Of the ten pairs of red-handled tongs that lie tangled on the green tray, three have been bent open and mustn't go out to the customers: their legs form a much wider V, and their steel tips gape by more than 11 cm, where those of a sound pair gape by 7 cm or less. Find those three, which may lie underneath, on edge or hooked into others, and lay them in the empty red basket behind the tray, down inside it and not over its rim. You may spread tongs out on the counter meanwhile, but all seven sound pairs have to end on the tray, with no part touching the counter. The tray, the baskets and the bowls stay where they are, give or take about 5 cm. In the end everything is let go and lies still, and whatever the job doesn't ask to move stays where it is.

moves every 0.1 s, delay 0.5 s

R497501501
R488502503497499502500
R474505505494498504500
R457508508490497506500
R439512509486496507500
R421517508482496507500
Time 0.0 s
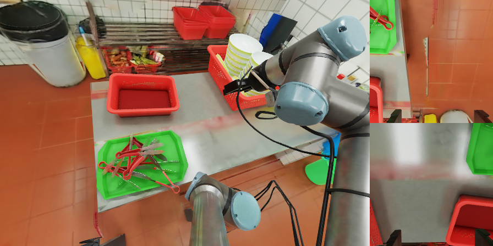C556 R563593350484589543406499466088 L391589291484588545406500466087

R404522504479495506500
R389527498477495504500
R378532490476494501500
R403526489481496500500
R399530480482496497500
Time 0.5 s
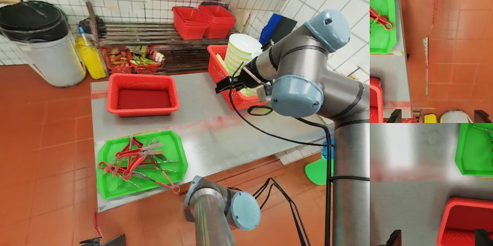C556 R551595352478591535407491464088 L391589291484588545406500466087

R397532472482496495500
R392536463482495492500
R391538455483495491500
R400537452486496490500
R416533454489496491500
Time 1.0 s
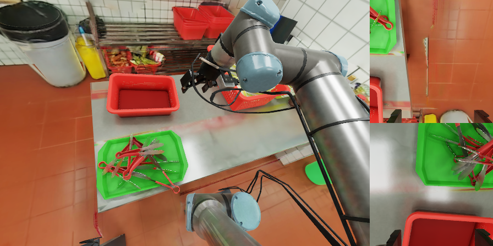C556 R520603351474596512410480462088 L391589291484588545406500466087

R437525463492497492500
R460517475495498495500
R477510485497499497500
R488505492
R494503496
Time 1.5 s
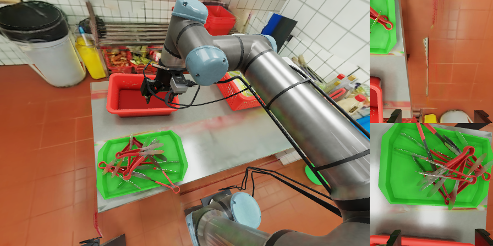C556 R489614340481598494410481462088 L391589291484588545406500466087

R497501498
hold
hold
hold
hold
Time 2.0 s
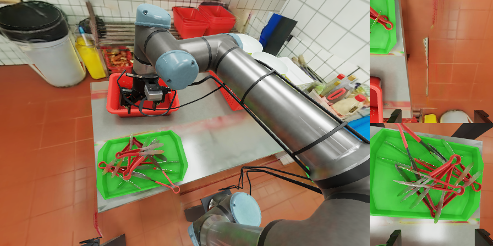C556 R479618333486598490410483461088 L391589291484588545406500466087

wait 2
R501505497501499499500
R504517487502497496500
R508536472504494493500
R514556455506491489500
R522574439508488485500
R532587426511486483500
R543595419513484481500
R536574436511487485500
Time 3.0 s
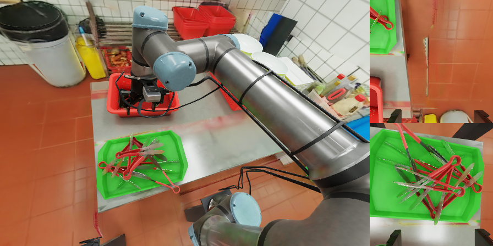C556 R479621332488599490410485460088 L391589291484588545406500466087

R543573437512486486500
R548569440512486486500
R552567441513486487500
R551560447512487488500
R542546459510490491500
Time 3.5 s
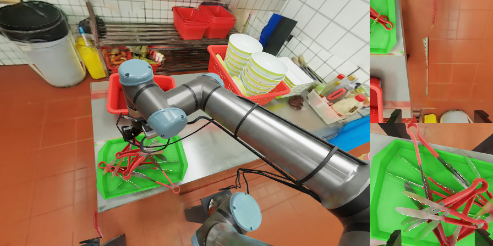C556 R487644312505600500415504447088 L391589291484588545406500466087

R530530473507493494500
R518517485504496497500
R510509492502498499500
R505504496
R502502498
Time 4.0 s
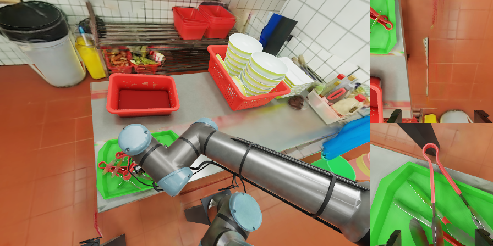C556 R501664295518597513425522438088 L391589291484588545406500466087

hold
hold
hold
hold
hold
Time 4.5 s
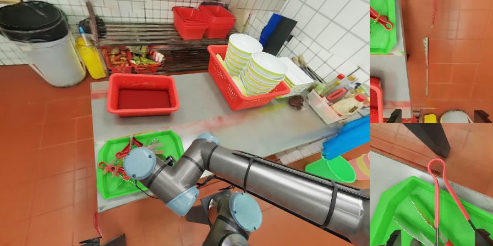C556 R505668291520596517428526436088 L391589291484588545406500466087

R500504501500500500483
R501508501500500500483
R502512502500500500465
R503515502500500499465
R503517502500501499460
R503517503500501499465
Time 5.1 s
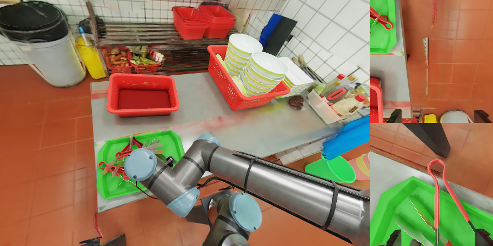C556 R506668291520597517428526436088 L391589291484588545406500466087

R504519503500501500462
R504521504500500500473
R504518503500500500478
R504519503500500500487
R504520503500500500495
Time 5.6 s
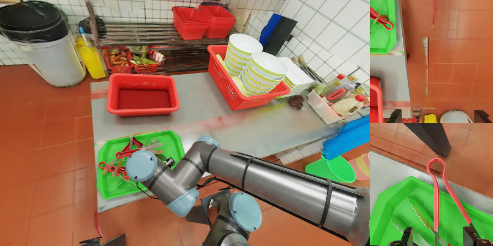C556 R506672291520596518428526436052 L391589291484588545406500466087

R505521504
R504517504
R504516504
R504515503
R503513503
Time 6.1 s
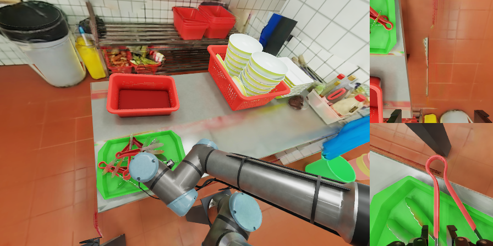C556 R507678292520596518428526436025 L391589291484588545406500466087

R503511502
R502508502
R502506501
R501504501500500499475
R501503501500500499475
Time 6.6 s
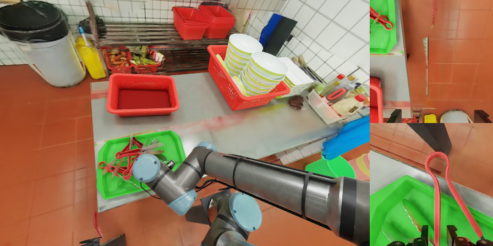C556 R508683293519596518428526436025 L391589291484588545406500466087

R501502501500500499475
hold
R500501501500501500483
R500501500500501500495
hold
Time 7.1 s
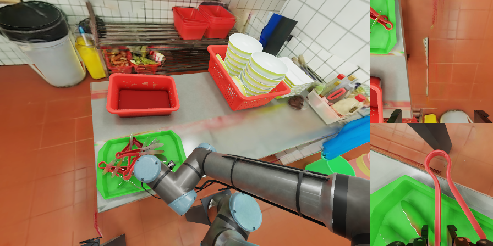C556 R509685293520596518428527436025 L391589291484588545406500466087

hold
R504498497
R509496494
R514493492
R518492490
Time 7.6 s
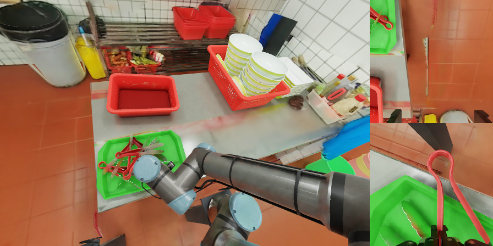C556 R509685294520596518428527436005 L391589291484588545406500466087

R517493490
R518493490
R518492489
R519492489
R520491488
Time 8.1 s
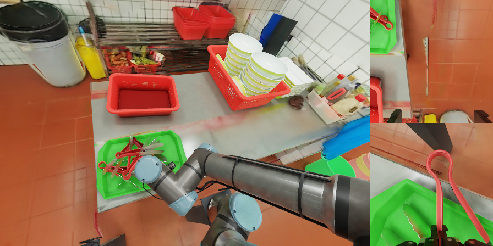C556 R511684292520596518427527437005 L391589291484588545406500466087

R518493489
R518492490
R517491490
R518489490
R518488489
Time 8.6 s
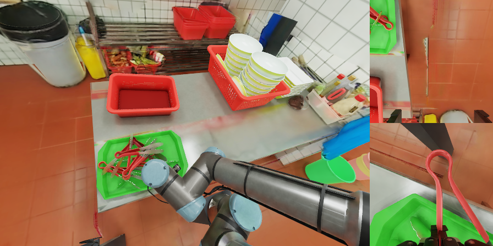C556 R516682289520596518427527437005 L391589291484588545406500466087

R516485490
R514482492
R512480493
R510478494
R508479496
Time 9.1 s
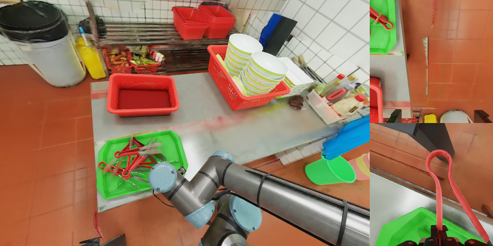C556 R521679286520596518427527437005 L391589291484588545406500466087

R506478497
R504477498
R502476499
R501475500
R500475500
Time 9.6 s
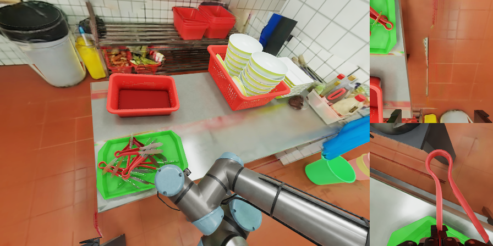C556 R525673284520596518427527437005 L391589291484588545406500466087

R500476500
R500476500
R500476500
R501475500
R501475500
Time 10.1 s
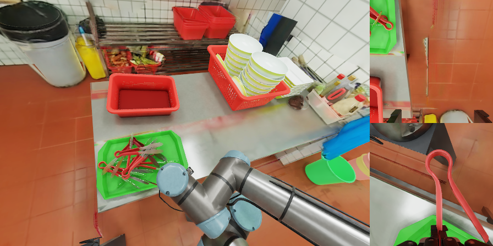C556 R526667283520596518427527437005 L391589291484588545406500466087

R501475500
R500476500
R500482500
R500488500
R500493500
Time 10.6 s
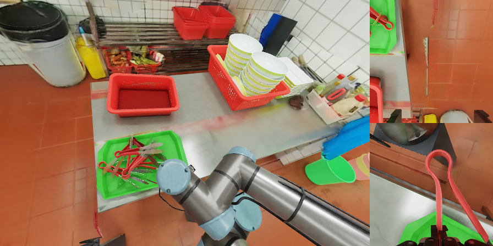C556 R526659283520596517427527437004 L391589291484588545406500466087

R500496500
hold
hold
hold
hold
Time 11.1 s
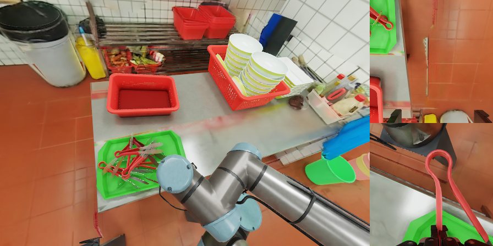C556 R526654283520596517427527437004 L391589291484588545406500466087

hold
R498500503
R491495510499498500497
R480487523497497501497
R466478540496496501497
R452472558494494502497
R440469578493493503497
R431470598492492503497
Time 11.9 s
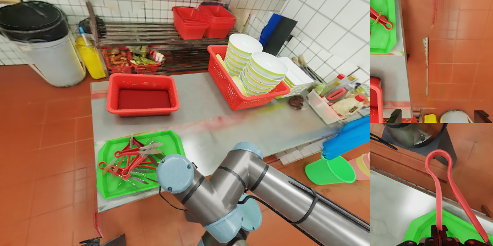C556 R525653284520596518428527436004 L391589291484588545406500466087

R444478582494493503497
R441483597493493503497
R440490613493492504497
R453494593494493504497
R450502611494492505497
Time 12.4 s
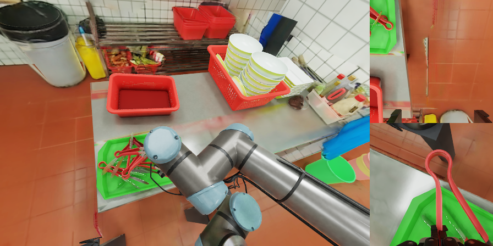C556 R513646299518597514431522431004 L391589291484588545406500466087

R452512626494491505497
R463512604495493504497
R464522619495492505497
R469532628495491506497
R477528603496493505497
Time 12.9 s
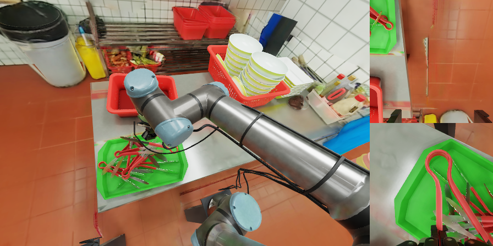C556 R495641328514599508437515424004 L391589291484588545406500466087

R481537611496493505497
R487544612497493505497
R492550615497492506497
R496552609497493506497
R500548593498494505497
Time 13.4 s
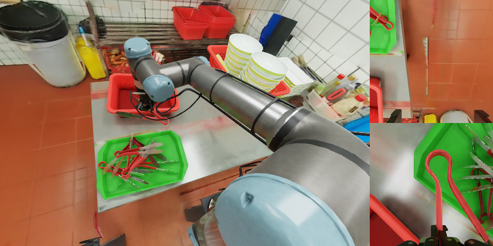C556 R483647364508600504443507418004 L391589291484588545406500466087

R502538569498495504497
R503526545499497502497
R502516526
R502509514
R501505507
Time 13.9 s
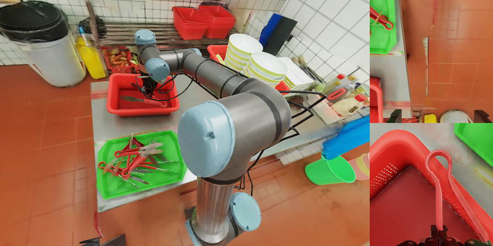C556 R480660396502600501449502414004 L391589291484588545406500466087

R501503504
R501501502
hold
hold
hold
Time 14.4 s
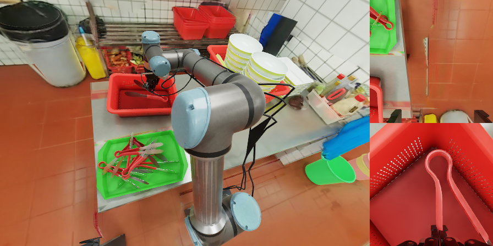C556 R480666407501600500452500412004 L391589291484588545406500466087

hold
R499516500
R499551501
R499585500
R500594498
R500575498
R501550497
R501528498
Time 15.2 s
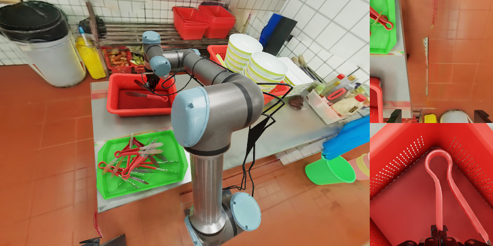C556 R480670408500600500452500412004 L391589291484588545406500466087

R500514498
R500507499
R500504499
R500502499
hold
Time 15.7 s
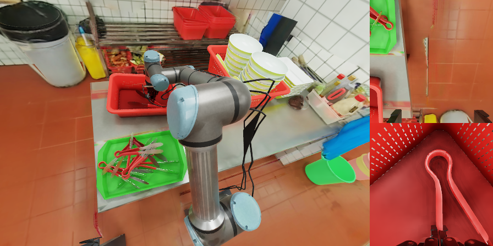C556 R481690408500600500452500413004 L391589291484588545406500466087

hold
hold
hold
R500499500500500500530
R500499500500500500530
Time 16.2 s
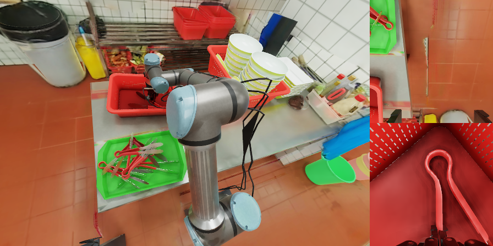C556 R481692407500600500452500413004 L391589291484588545406500466087

R500498500500500500530
R500498500500500500530
R500492500500500500523
R499486501500500501508
R499480501
R499476501
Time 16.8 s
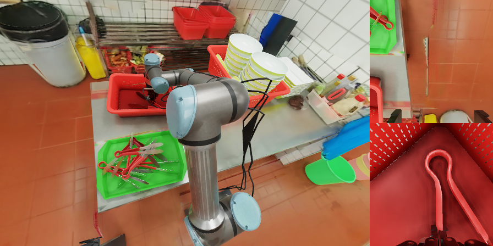C556 R481692407500600500452500413011 L391589291484588545406500466087

R500475501
R500474501
R501478501
R501477501
R501477502
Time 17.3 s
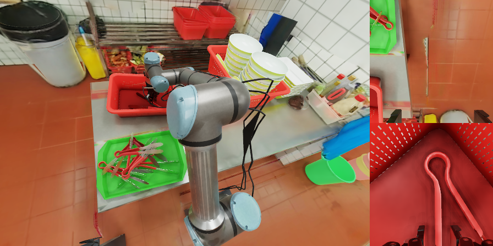C556 R480689407500600499452500413034 L391589291484588545406500466087

R501476502
R501475502
R501474501
R500474501
R500478501
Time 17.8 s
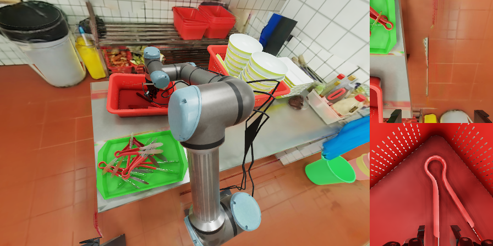C556 R480682407500600499452499413033 L391589291484588545406500466087

R500478501
R500478501
R500477501
R501475501
R501475501
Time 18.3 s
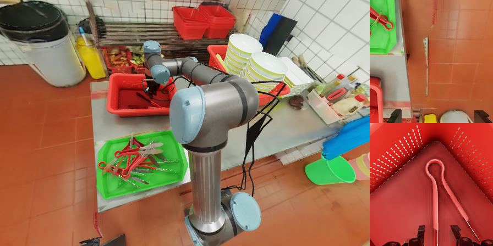C556 R480675407500600499452499413033 L391589291484588545406500466087

R501474501
R500478501
R500484502
R500490502
R500494501
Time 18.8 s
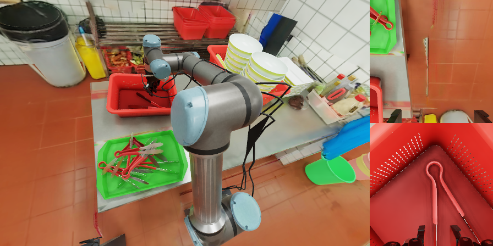C556 R481668407500600499452499413033 L391589291484588545406500466087

R501496501
R501497501
R501498501
hold
hold
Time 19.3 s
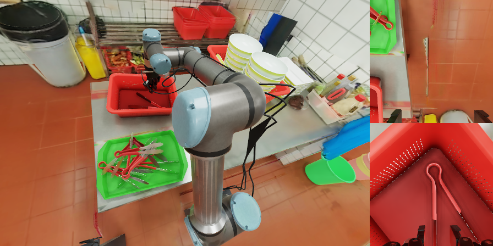C556 R480663407500600499452499413033 L391589291484588545406500466087

hold
hold
R489500481499496500500
R464497431495486501500
R438496362490472502500
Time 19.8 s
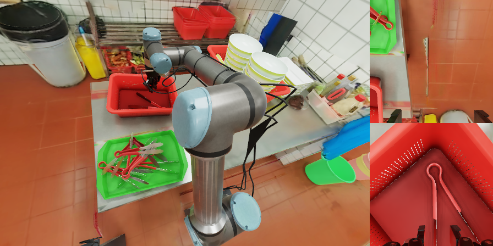C556 R481662407500600500452500412033 L391589291484588545406500466087

R443496370490474502500
R457497396492479501500
R457498357489473502500
R470499387492479501500
R469499337488470502500
R479500371491476502500
R486501349489472502500
R493502388492480501500
